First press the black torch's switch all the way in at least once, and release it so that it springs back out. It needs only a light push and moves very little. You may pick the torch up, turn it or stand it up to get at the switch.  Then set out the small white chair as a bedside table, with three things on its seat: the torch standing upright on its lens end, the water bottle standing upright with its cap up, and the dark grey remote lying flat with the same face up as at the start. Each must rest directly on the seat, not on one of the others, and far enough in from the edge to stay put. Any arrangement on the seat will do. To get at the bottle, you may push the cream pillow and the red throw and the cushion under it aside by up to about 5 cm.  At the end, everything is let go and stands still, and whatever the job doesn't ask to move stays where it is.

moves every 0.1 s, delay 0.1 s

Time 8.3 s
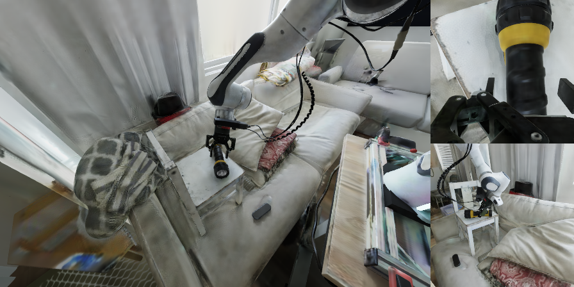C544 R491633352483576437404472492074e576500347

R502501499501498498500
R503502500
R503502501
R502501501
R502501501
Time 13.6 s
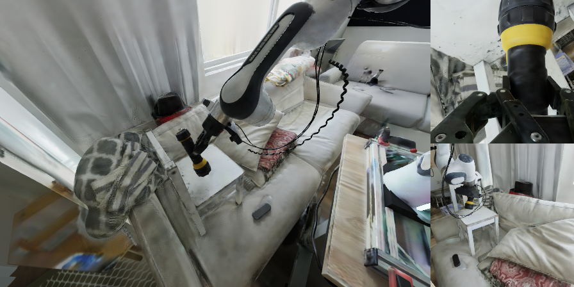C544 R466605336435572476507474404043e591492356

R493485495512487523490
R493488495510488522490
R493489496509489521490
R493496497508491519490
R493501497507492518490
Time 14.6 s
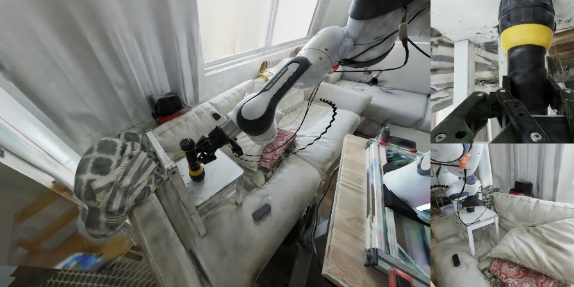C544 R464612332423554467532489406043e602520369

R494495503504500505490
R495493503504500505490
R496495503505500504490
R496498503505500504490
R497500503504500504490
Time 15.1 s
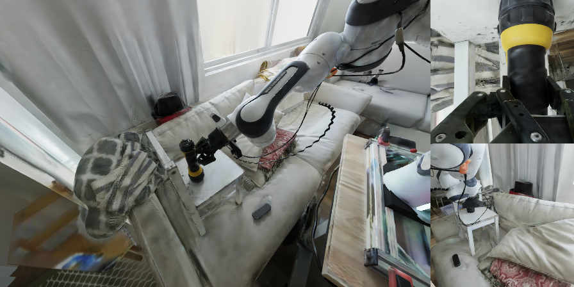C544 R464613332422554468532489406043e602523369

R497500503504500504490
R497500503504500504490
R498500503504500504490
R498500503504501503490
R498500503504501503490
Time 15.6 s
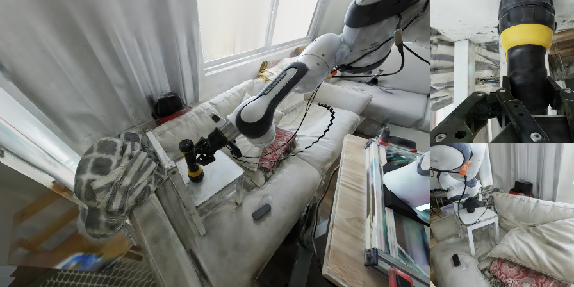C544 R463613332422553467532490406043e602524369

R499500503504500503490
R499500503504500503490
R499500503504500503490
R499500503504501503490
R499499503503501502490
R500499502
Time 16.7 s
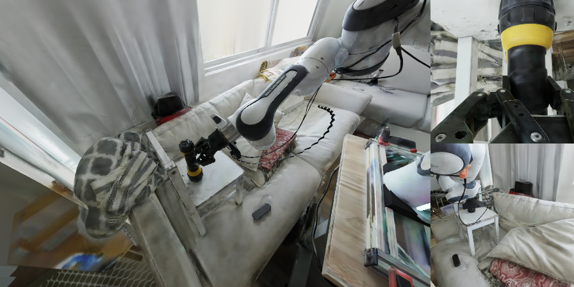C544 R463613333420552470532494405043e602525369

R502499498496499497540
R503501497497491497540
R503502495498483498538
R504503495499477499529
R504502497499474500521
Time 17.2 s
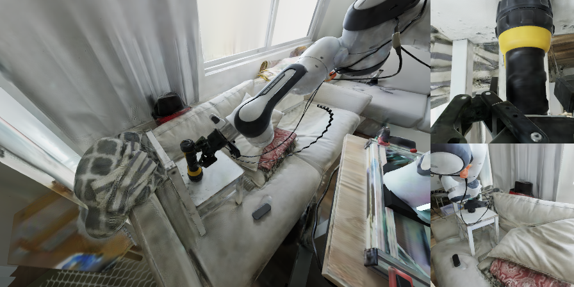C544 R463615332425553461542493409076e603526370

R504503497499473501512
R503505495499473502500
R502506494499473503500
R501507493499473503500
R501507493498473502500e481512492
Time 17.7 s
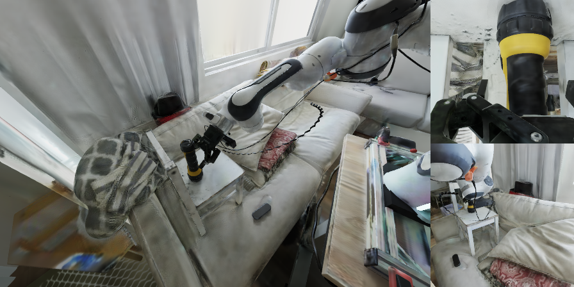C544 R465616332440553439569495428088e605529370

R500508494499473502500e472507488
R498507494499472502500
R497506494499472501500
R497507494499472501500
R497507495499473501500e447509468
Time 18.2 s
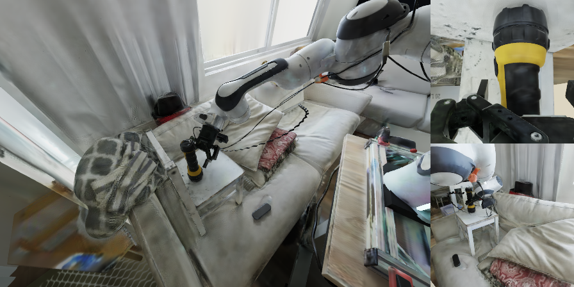C544 R466619331462552423589498455088e597532366

R497505497498481501500e458507474
R497504498498488500500
R499502499499493499500
R503500500499496498500
R505500500498497498500
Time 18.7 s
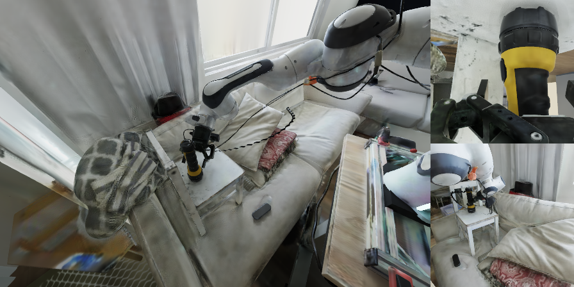C544 R464620330473551418595500468088e587533360

R506499499498497498500
R504499498498498498500
R502500498
R500500498
hold
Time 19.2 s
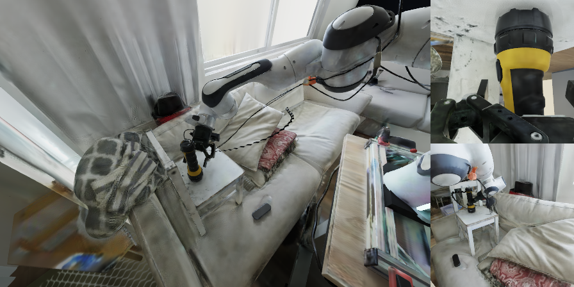C544 R465620330476550417596497471088e587534360

hold
hold
hold
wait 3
R501499500500500500460
R501499500500500500460
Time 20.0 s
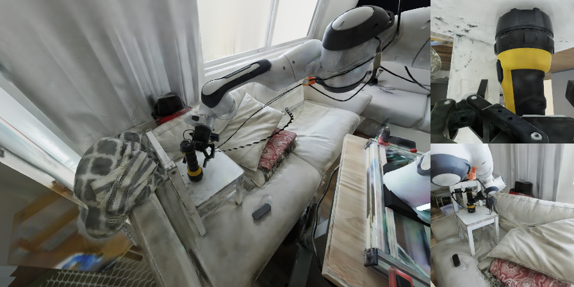C544 R465620330476550417596497471085e586534359

R501499500500500500460
R501499500500500500460
R501499500500500500460
R501500499500500500460
R501500498500500500460
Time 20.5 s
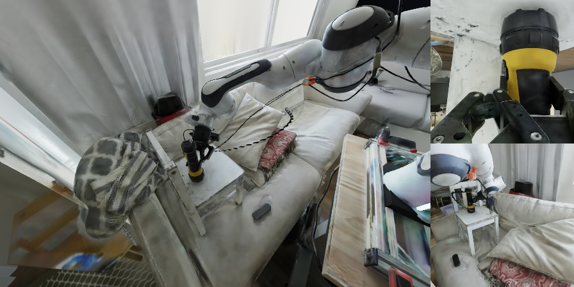C544 R465620331476550417596497471048e586534359

R501500498500500500460
R501500498500500500460
R501500498
R501500498
R501500498
R501500498
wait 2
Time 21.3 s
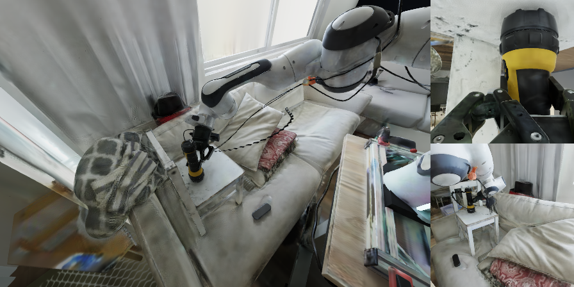C544 R465620330476550417595497470048e586534359

hold
hold
hold
hold
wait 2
R500500502501500500518
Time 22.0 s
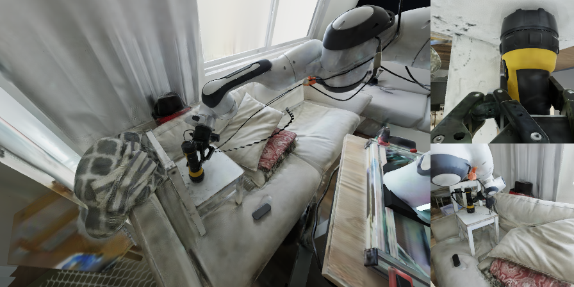C544 R465620330476549416596497471048e587534360

R501499502500500500518
R505492515501501500518
R509485528502502499512e506479507
R512477542503503499500e510472510
R511478536503502499500
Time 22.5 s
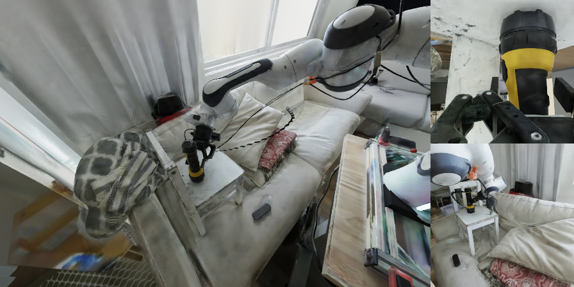C544 R466618334474550417595497468066e589531361

R515477537507505497500
R518478536511509495500
R516483528510509495500
R519488520513511493500
R520494513515514491500
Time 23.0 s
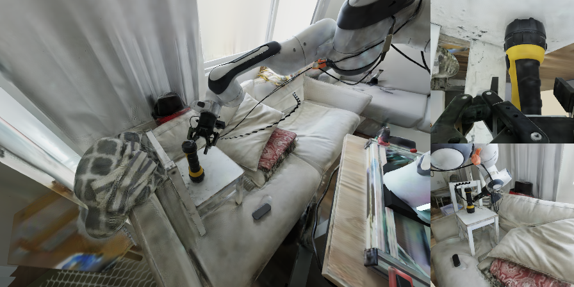C544 R470612346468557425592498460066e595520365

R528501500517516488500
R539505490519517486500
R536503490515512489500
R541504488514509489500
R542504488512508490500e506445485
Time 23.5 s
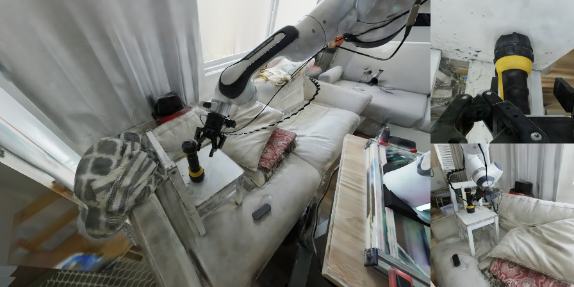C544 R478614341464572440583496444066e600504366

R544506486513509490500
R533503491510507492500
R532501488509507493500
R531501487509507493500
R533504483510507492500
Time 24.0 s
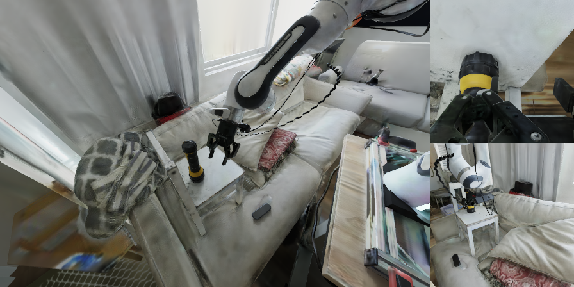C544 R492618334466580450578494438066e602492363

R526502488509506493500
R526502487509505494500
R526502486509506494500
R530504483509506493500
R523502488508505494500
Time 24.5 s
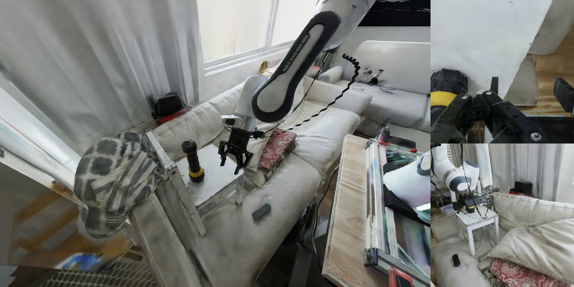C544 R504623325470585457574492434066e600484357

R523505489508505494500
R523508490509505494500
R526513488509506494500
R518510491508505495500
R517513491508505495500
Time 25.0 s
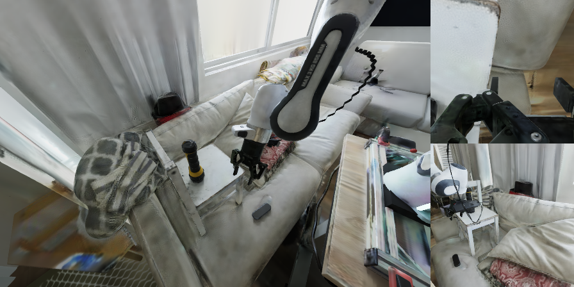C544 R517629317476590464571491430066e594480351

R517517494509505494500
R520523493510506493500
R513517495508505495500
R511520496508505495500
R510524499508505495500
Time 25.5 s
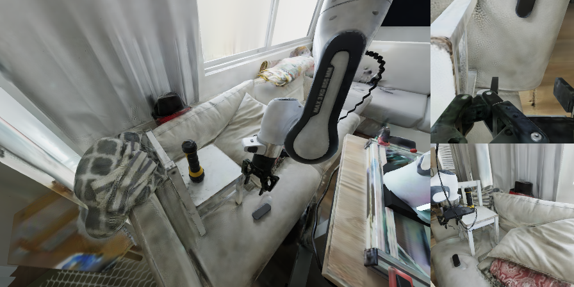C544 R527637313482594472567491426066e584480342

R513532500509505493500
R506527499507504495500
R504532498506504495500
R503537500506505495500
R504545503507506495500
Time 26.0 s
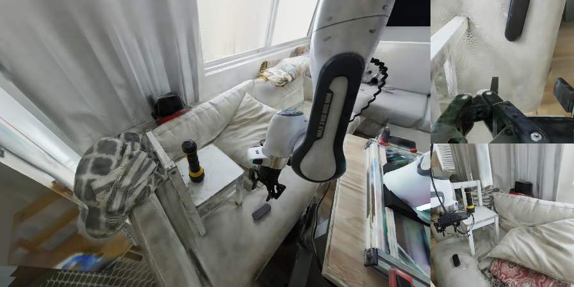C544 R535647312490597480563491423066e575483334

R498539503506505496500
R496543502506504496500
R496546504506504496500
R496549506507504495500
R494543505506504496500
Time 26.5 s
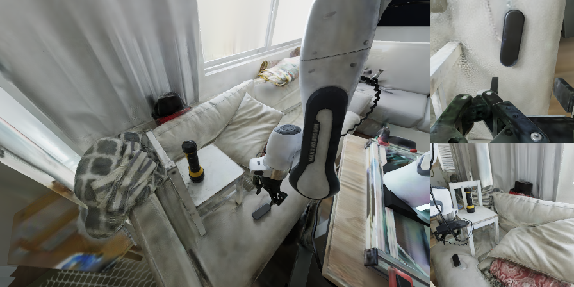C544 R541659313498599486559490420066e566492327

R492541505506504497500
R491536505505503498500
R490533506505503499500
R490530506504503499500
R489527505504503499500
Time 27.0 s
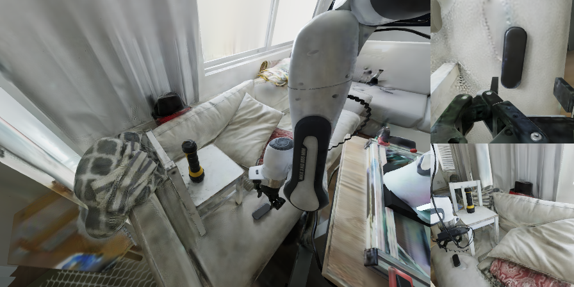C544 R544670314503600491556491418066e560501322

R488523504503502500500
R488521503503502500500
R488519502503502500500
R489518502503502499500
R489518502503502499500
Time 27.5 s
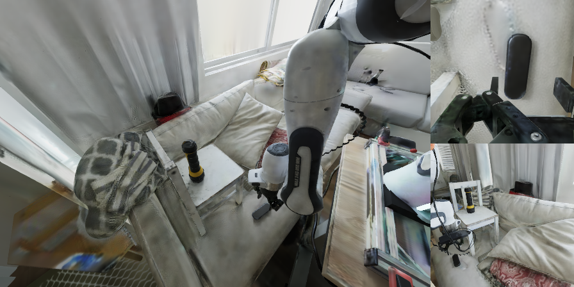C544 R545675315504600493555492417066e558506320

R489515501
R489513500
R488510500
R488509500
R488508500
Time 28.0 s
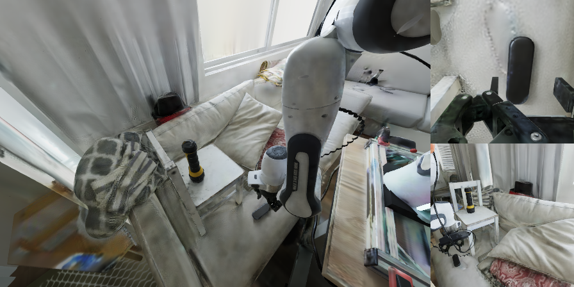C544 R545677316505600494555492417066e557508318

R489508500
R490507499
R494506499
R497503499
hold
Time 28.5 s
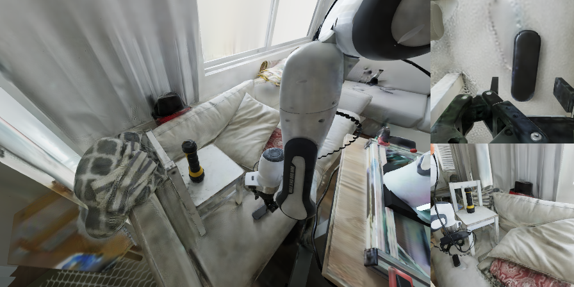C544 R542679315505600495554493416066e556509317

hold
R501499501
R501498501
hold
hold
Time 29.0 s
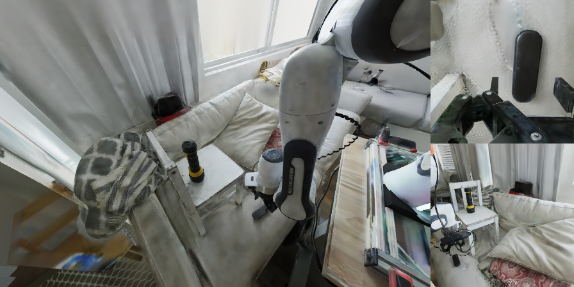C544 R542679316505600495554493416066e556510316

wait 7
R500498499
R500498499
R500498498
R500498498
R502509495501499498500
R504519493502500496500
R503519494502500496500
R501526495503500497500
R499530497504500497500
R499533499504500497500
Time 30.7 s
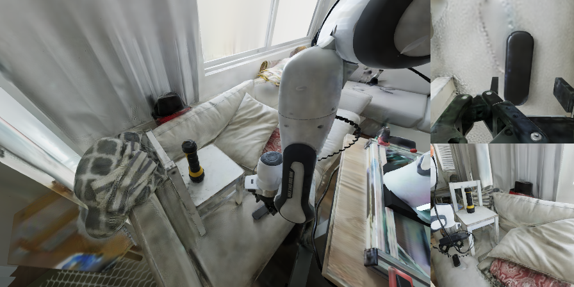C544 R544682312509599494554490416066e555512314

R499529501504500498500
R498527503504501499500
R498525504503501500500
R498523504503501500500
R498523504503501500500
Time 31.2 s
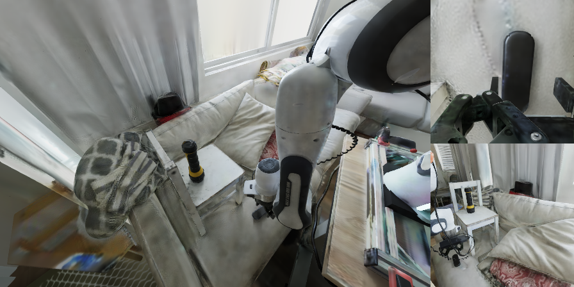C544 R544687312511599495554490416066e554517311

R498523504503500500500
R499523504503500500500
R499521504503500500500
R499518504503500500500
R498515504503500500500
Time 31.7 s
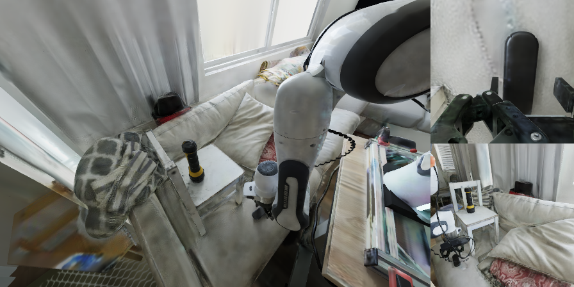C544 R544691311511599495553490416066e554521311

R498513504503500500500
R498512504503500500500
R499511503
R500508501
R500505500
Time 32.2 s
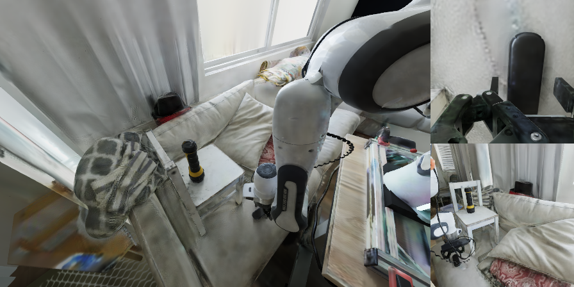C544 R544694312511599497554491416066e554523309

hold
R499499501
hold
hold
hold
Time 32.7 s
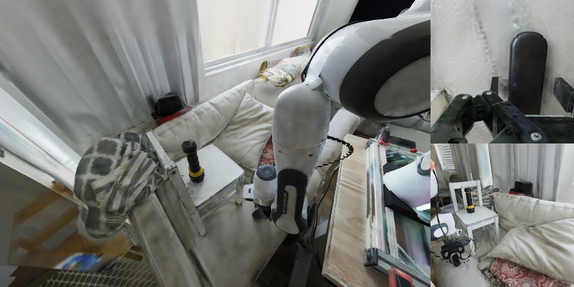C544 R544695312511599498554492416066e553524308

hold
hold
R500499500500500500460
R500499500500500500460
R501499499499500500460
R504501495499500499460
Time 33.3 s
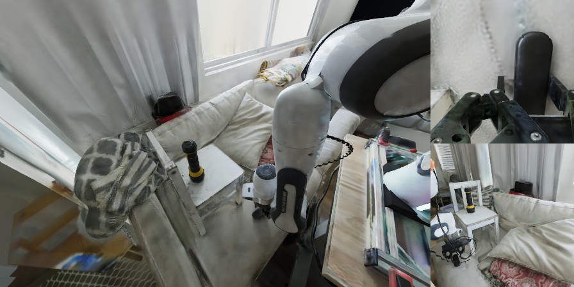C544 R542694314510599499553494416045e553524308

R506502493498500499460
R506502492498500499461
R506502492498500499462
R506502492498500499462
R506502492
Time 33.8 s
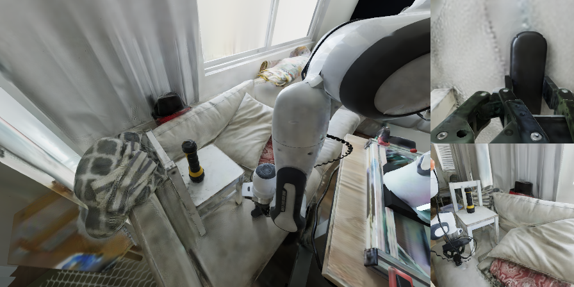C544 R542694314510599499553494416038e554521310

R507502492
R506502492
R506502492
R506502492
R506502492
R506502492
R506502492
R507502492
R506502492
R506502492
R506502492
R504479498499500500490
R502455504499500502490
R502433509497500505490
R500415514496499508490
R502428511496498506490
R505425515494497508490
R506424517494496511490
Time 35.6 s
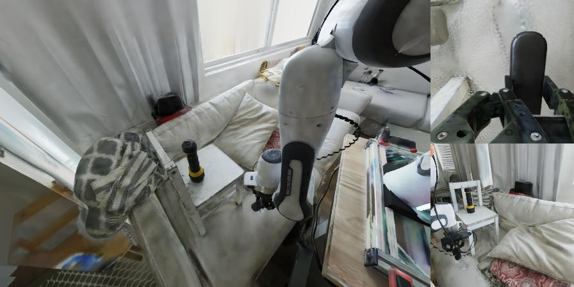C544 R541676318504600496551495414038e559507320

R505419521492495514490
R505415526491494516490
R506432521494495512490
R502433525494495510490
R497432524494494509490
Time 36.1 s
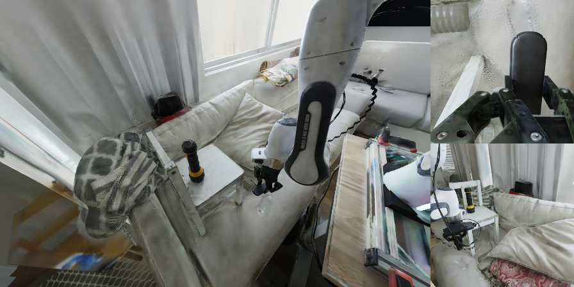C544 R541654327488598487552495415038e576489339

R486429525493493507490
R482426532493493505490
R477428539494492501490
R473433540495492498490e551458498
R469445536497492496490e531470493
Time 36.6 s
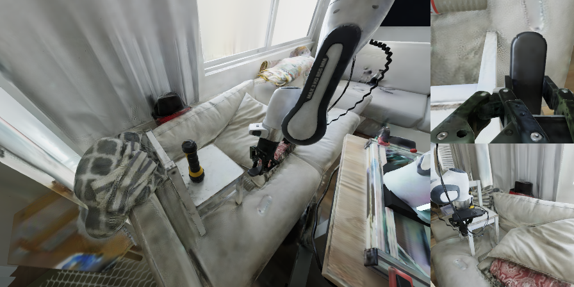C544 R532632338482595476556489418038e595475348

R467457532499494495490
R467467527499495494490
R477478516500496495490
R474484516502497494490
R470488517503497494490
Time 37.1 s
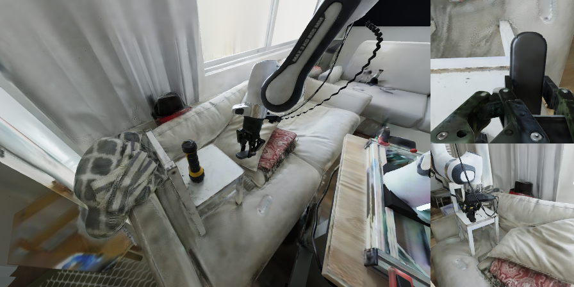C544 R521620348488595472559484421038e600470346

R463489520504497493490
R470493517504497494490
R466499517506497494490
R464506517507497493490
R458510519508497492490
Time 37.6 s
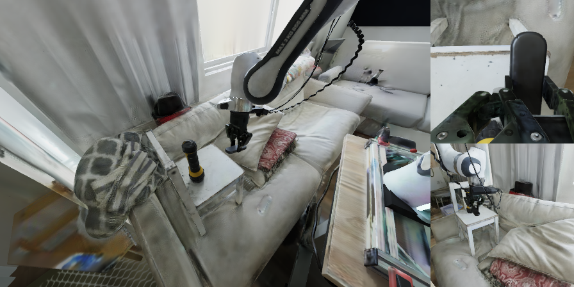C544 R509617353494597476559484421038e593472344

R466509515506498494490
R463512515508498494490
R462515516509499494490
R457518518511499493490
R466514514509499495490
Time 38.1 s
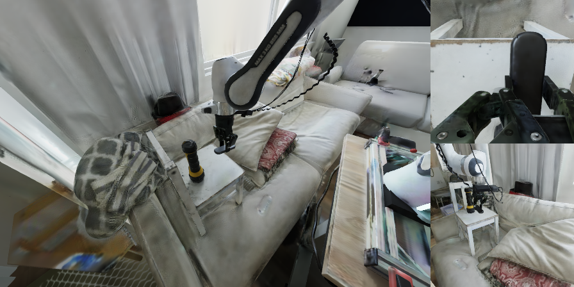C544 R496621356500599483559487420038e583480341

R463516514509498495490
R462518515510499494490
R460519518511499494490
R460521516511499494490
R464521514510499495490
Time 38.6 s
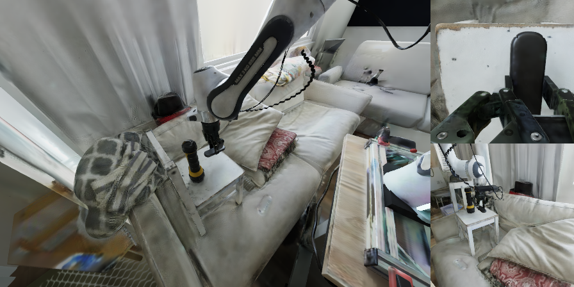C544 R484627358505600492559491420038e573490337

R472517513508499496490
R480516512507499497490
R486514512506499498490
R491511511505499498490
R493509509504499498490
